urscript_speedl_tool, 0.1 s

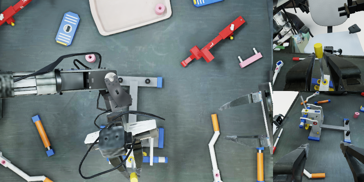R 215 686 -49, -91 39 -15, -16 1 99, 58. L 3 666 -156, 23 26 -94, -97 10 -21, 15. Camera 871, 2 100 3, 100 -2 0

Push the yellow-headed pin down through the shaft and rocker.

speedl(in_tool([0.000, 0.000, 0.000, 0.00, 0.00, 0.00]), a=5) # right
rq_move(0) # right
speedl(in_tool([0.000, 0.002, -0.015, 0.01, 0.23, 0.03]), a=5) # left
rq_move(255) # left
